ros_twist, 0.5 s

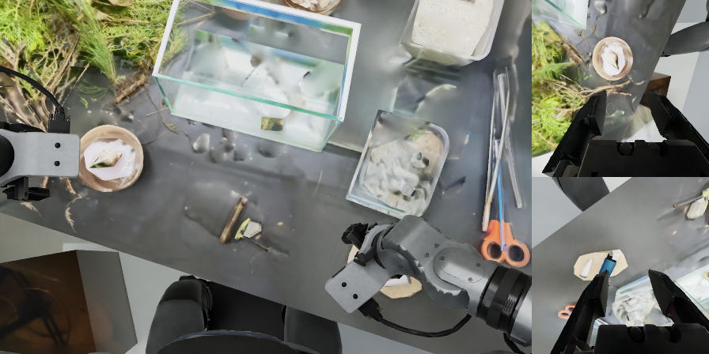R 157 -167 85, -2 10 -99, 70 71 6, 54. L 257 251 158, 4 -23 -97, -100 -2 -4, 55. Camera 146 5 850, 15 -4 -99, 1 -100 5

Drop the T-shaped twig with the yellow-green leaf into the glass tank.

right_twist: {linear: {x: 0.010, y: 0.163, z: -0.020}, angular: {x: 0.05, y: -0.27, z: 1.74}}
right_gripper: {position: 0.055}
left_twist: {linear: {x: 0.000, y: 0.000, z: 0.000}, angular: {x: 0.00, y: 0.00, z: 0.00}}
left_gripper: {position: 0.055}
